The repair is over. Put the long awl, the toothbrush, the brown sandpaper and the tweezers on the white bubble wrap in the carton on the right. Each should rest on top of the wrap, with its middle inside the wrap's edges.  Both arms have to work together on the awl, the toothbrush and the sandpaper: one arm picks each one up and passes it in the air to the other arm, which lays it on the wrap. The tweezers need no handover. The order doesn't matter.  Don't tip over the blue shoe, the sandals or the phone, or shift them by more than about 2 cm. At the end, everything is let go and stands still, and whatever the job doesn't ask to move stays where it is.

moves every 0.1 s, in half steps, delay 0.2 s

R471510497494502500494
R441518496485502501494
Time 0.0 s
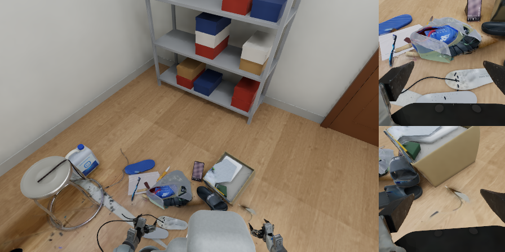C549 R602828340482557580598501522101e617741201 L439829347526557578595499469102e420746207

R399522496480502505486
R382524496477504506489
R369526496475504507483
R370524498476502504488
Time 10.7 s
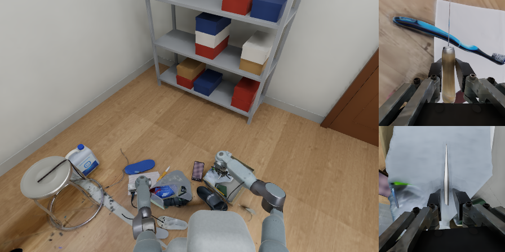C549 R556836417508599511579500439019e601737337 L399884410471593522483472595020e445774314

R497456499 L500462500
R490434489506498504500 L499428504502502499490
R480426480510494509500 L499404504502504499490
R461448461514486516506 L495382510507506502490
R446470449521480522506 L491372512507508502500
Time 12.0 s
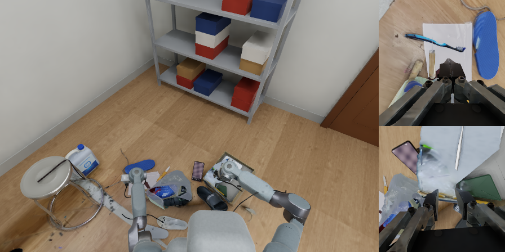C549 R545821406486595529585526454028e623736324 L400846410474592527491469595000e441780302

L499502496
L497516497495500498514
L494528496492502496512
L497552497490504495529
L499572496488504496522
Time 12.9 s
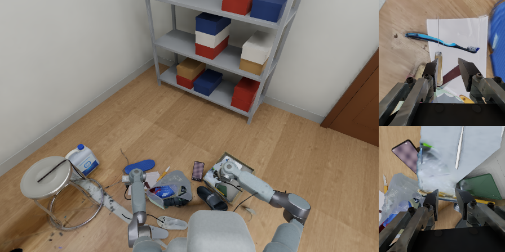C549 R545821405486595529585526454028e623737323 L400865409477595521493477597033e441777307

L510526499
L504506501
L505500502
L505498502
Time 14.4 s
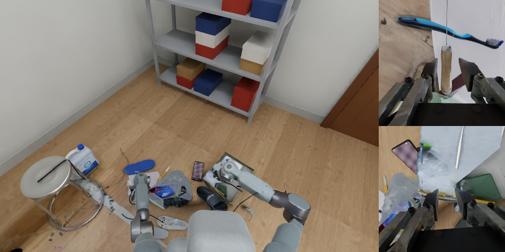C549 R545821405486595529585526454028e623737323 L403878409477595520493478597034e443775313

L500518500
L498512501
L498512501
L499514503
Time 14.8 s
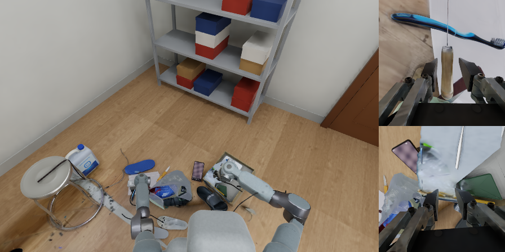C549 R545821405486595529585526454028e623737323 L403881410477595519493479597034e443773315

L498512501
L497506499499500498490
L497502499500500500490
L496500499500500500488
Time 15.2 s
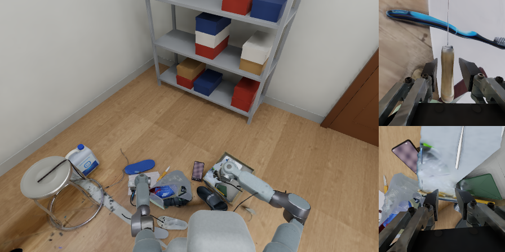C549 R545821405486595529585526454028e623737323 L404884410478596519494479598031e443771317

L496502499500500500493
L496502499500500500477
L497500499500498500480
L498500501500500500481
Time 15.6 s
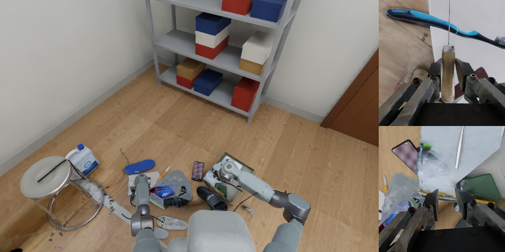C549 R545821405486595529585526454028e623737323 L403884410478596519493479597020e443771318

L500500500500500500481
L500500500500500500481
hold
hold
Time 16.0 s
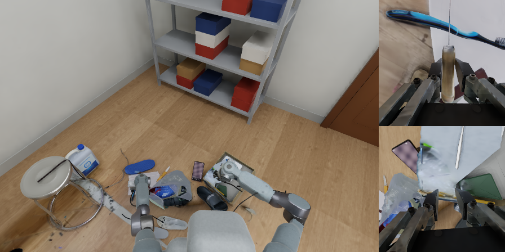C549 R545821405486595529585526454028e623737323 L403884410478596519493479597020e443771317

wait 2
R488498485506494506524 L495482498
R475498471513490512524 L492466494
R463500450518484519517 L485432501
R450498437521478524505 L484406502503502501490
R447498430521476524500 L485384512507506502490
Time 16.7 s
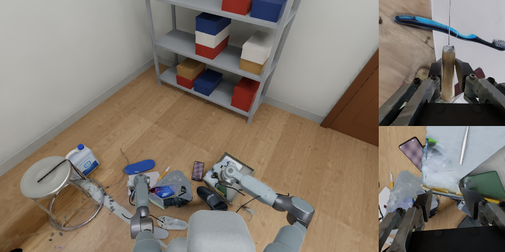C549 R541820402476590536585537463051e628738317 L402878408478596517493481598020e442774313

R446500426520476525500 L490374512507508502490
R447502428520476527500e535520430 L499372509507510502490
R451504428522478526500e529520432 L505372509509512501490
R449502429520478525500 L535386498515526501490
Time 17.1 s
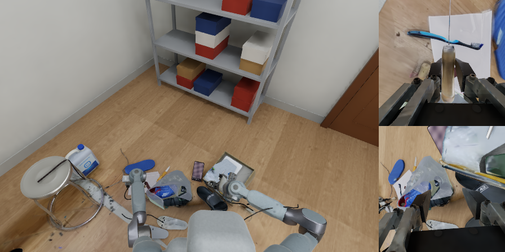C549 R530818389453576545580558486052e637740304 L401854409479595521498478598020e440778305

R450500431520478525500 L560398489520536501490
R450504433521478524500 L585430476520544501490
R454508431521480524500 L598448476522546503490e479520401
R451512441520480525500 L606472469522548503490e467512395
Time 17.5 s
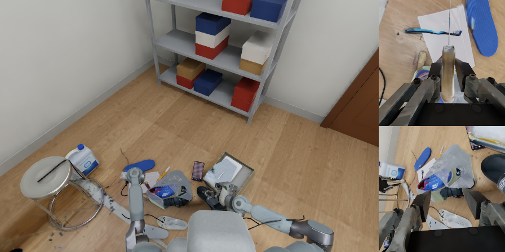C549 R519817377433557548568572510052e640743294 L411835407485592536521467592020e437781292

R452518449520478525500e484540478 L605480467522550503490
R443532476521480522500e463558496 L607484466520548501490
R436542499519482523500 L607484466520548501490
R452540515514488516500 L607484466520548501490e430468429
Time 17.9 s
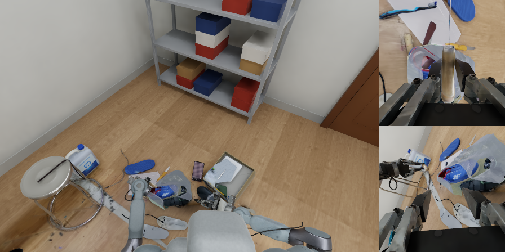C549 R506818366417535543550580532052e637749291 L433830401500585553550454574020e431782274

R474542518509494507500 L606486464520548501490e413456442
R491526512 L605488462520548503490
R499514503 L613492460518550502490
R503506497 L611490460518548502490e433452486
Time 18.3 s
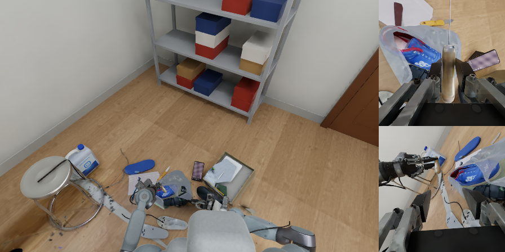C549 R498823369411523540540581542052e629758294 L455826396519576562571445544020e419776263

R501504497 L606488464520548501490e425446504
L607490462518550502490
L611492460517548500490
L582490473515536501490e460466529
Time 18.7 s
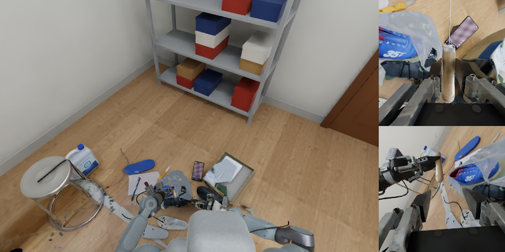C549 R499823369411524540541581542052e629758294 L477824389541567562581443509020e408768261

L555494480509524501490e459464534
L523496494504512501490
L512500498
hold
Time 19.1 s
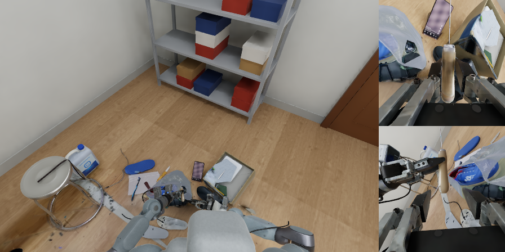C549 R499824369411524540541581542052e629758294 L490822385552563558581443489020e402763265

L500500500
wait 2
R489502504
R477504508
R462506513
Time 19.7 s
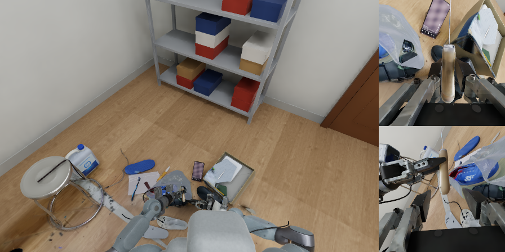C549 R499824369411524540541581542052e628759295 L490822385552563558581443489020e402763265

R455506518
R460506519
R467506516
R481506511
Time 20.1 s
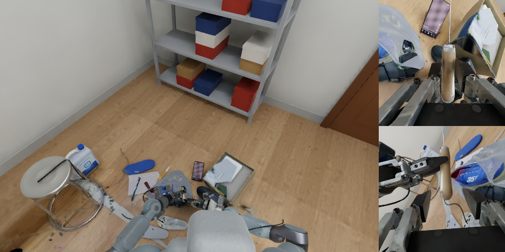C549 R490825372411524540540581542052e623762297 L490822385552563558581443489020e402763265

R487504507
R493502505500500500460
R496500501500498500460
R498498501500500500460
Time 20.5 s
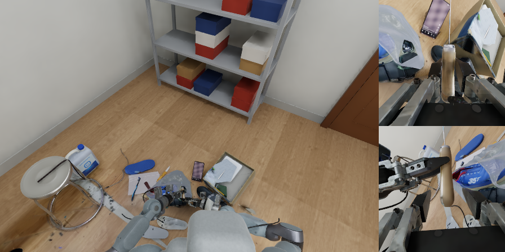C549 R488826373411524540541581542041e620763299 L490822385552563558581443489020e402763265

R499498503500500500478
R499498503500500500479
R499498503500500500479
R499498503500500500479
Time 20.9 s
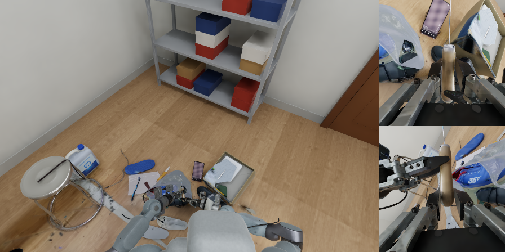C549 R488826373411524539540581542022e620763299 L490822385552562558581443489020e402763265

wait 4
L500500500500500500516
L500500500500500500516
L500500500500500500514
L500500500500500500505
hold
hold
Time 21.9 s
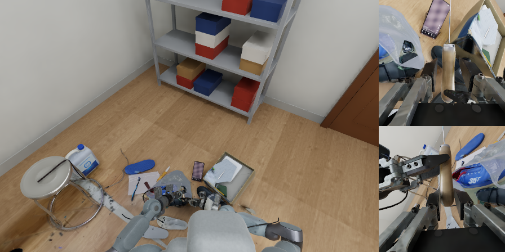C549 R487826373411524539540581542022e620763300 L490822385552562558581443489034e402762264

hold
L489486487
L478472474
R515496512495508493490 L448470480498494505505
R530492525491516486490 L426474488493488509505e447434495
R545478537486522479490 L410500522488480515505e463454522
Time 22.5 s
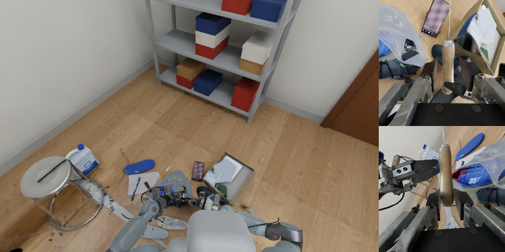C549 R489827374413527541544581539022e621762299 L484819381551564558582443491036e398758264

R550472546483526476490 L406526551485476518500
R554464549483526476490 L406538563483474519500
R552466549483526476490 L403538569483474519500
R554468551482528474490e501492510 L405536568485474516500e510510564
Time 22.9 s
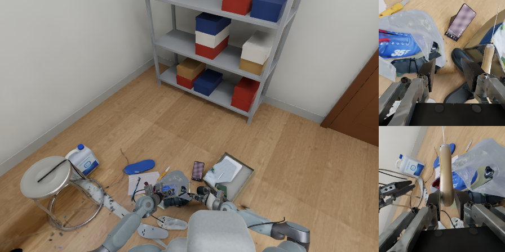C549 R501825384429548551563575518022e626758299 L465822388533575557588454510040e394754268

R554468549482528474490e491498516 L403538567485472518500e509504571
R552466549483528476490 L398540566484472521505
R550468552485526476490 L405540566483474519505
R554472555484528474490 L407542565483474517505
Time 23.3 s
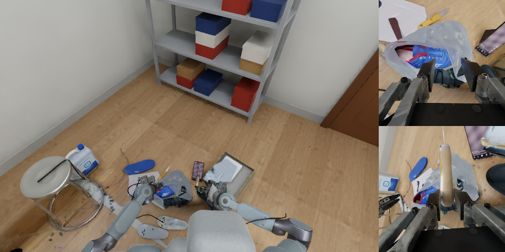C549 R514822394452568556579561493022e625756304 L445830401511585552589469532041e398757281

R557476558484528474490 L404544564483472517500e531502587
R562482561484528474490 L413560559485474516500e533496586
R569488562482530474490 L415572554486478515500
R572500565482530474490e443492554 L435594538487484511500
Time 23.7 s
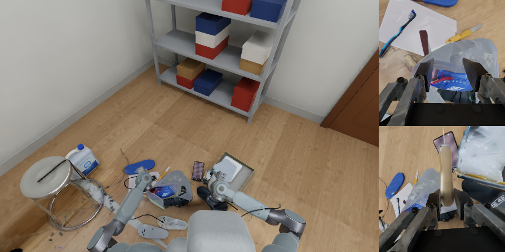C549 R526819404479582553585542469022e618754314 L427840414492590542585484551046e406760296

R578510570482530474490e439488556 L447606530490486508500
R579530567483528476490 L461618516493490505500
R580540569486526478490 L469622509495492504500
R564538549489518483490 L475594501495494504500
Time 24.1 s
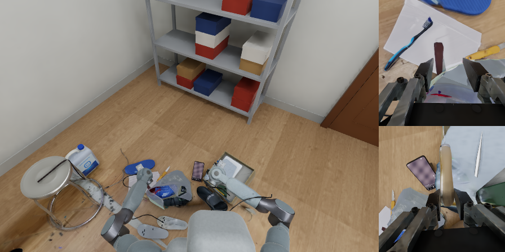C549 R541821417504590544583522448022e608751324 L418860421484592536581492558046e416762309

R548528532492512488490 L482564498494496502500
R524514515495506493490 L486526503
R508504506e497488510 L494508500
Re502490506
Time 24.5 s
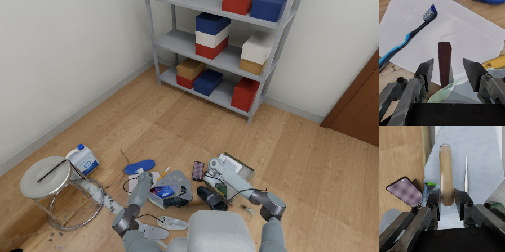C549 R550827424516592537579511439022e601749330 L414874421482593533580494560046e424764315

R501498504
hold
hold
hold
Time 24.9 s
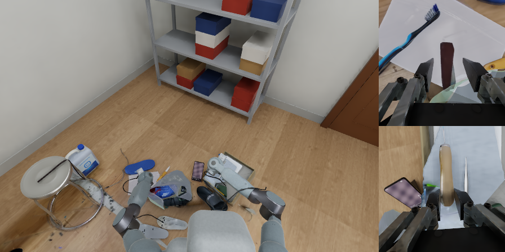C549 R550827424516592537579511439022e600748331 L414874421482593533580495560046e425764316

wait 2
R503512501500500500506 L500516500
R503522501 L500530500
R501524497 L499532496
R499524496 L495526498
R497520499e498494505 L496520499
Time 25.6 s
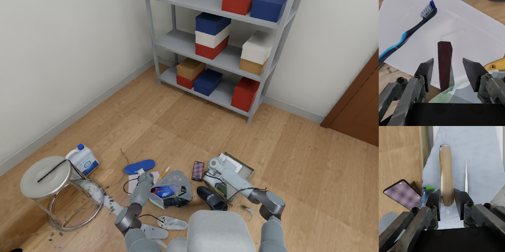C549 R551829425516591537579511439022e600748331 L415878422482593533580494560046e427764318

R499520498e500490506 L497518497
R500514500 L497516497
R502510499 L496514499
R499512498 L498514501
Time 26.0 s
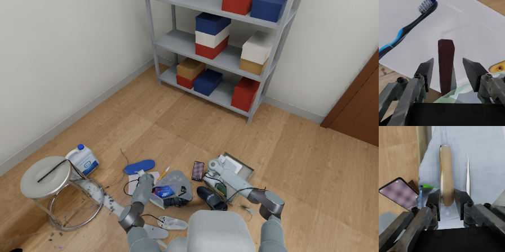C549 R551833425516591537579511439022e599748331 L414882422482593533580494560046e430764320

R497516499 L497514499
R497514497 L497512497
R496508495 L497506497501500502495
R497504497e501488508 L497500499500500500495
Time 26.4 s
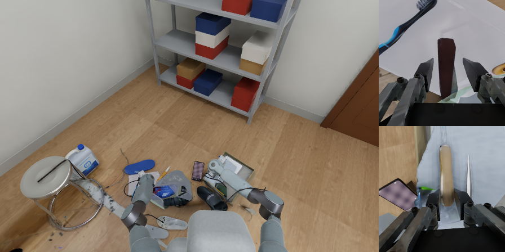C549 R551835425516591537579511439022e599748331 L414884422482593533580494560046e433764322

R497504497500500500514e501488508 L499500498500500500492
R503500501501500497511 L497500497500498500492
R502500499502500499508 L495500498500498500492
R499502496 L497502497500500500492
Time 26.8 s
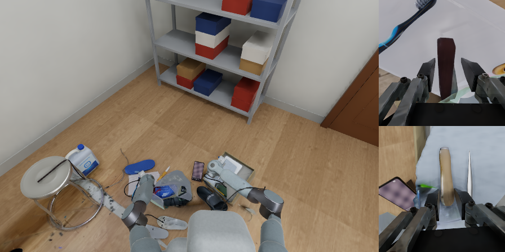C549 R551835425517591538579511439031e599747332 L415884422481592533580494560038e433764322

L497502499500500500492
L499502498500500500492
L500500500500500500492
L500500500500500500492
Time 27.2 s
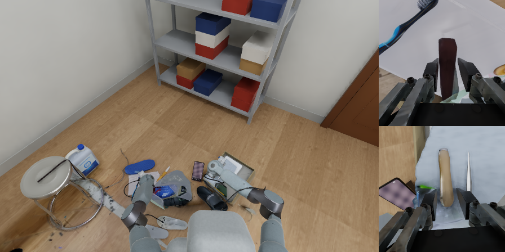C549 R551835425516591537579511439032e600747332 L414884422481592533579494560029e433764322

L500500500500500500495
L500500500500500500495
L500500500500500500506
hold
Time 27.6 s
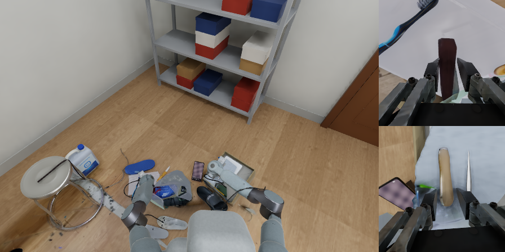C549 R551835425516591538579511439032e600747332 L414884422482592533579494560028e433764322

hold
hold
R497478497 L496490508
R495456493 L492480518
R484436480502496506500 L484454531
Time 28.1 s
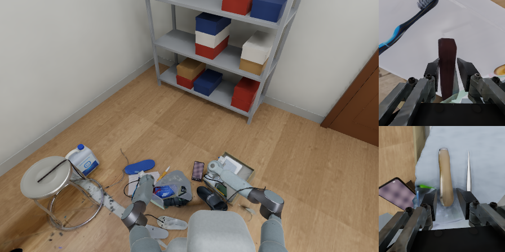C549 R551834424517591537579511439032e601746331 L414884422482593533580494560028e432763322

R476428468505492509500 L481438536
R463448450511482517500 L487406528504502499500
R448468438515474524500 L496382518503504497500
R450488426513474525500 L510370511507508495500
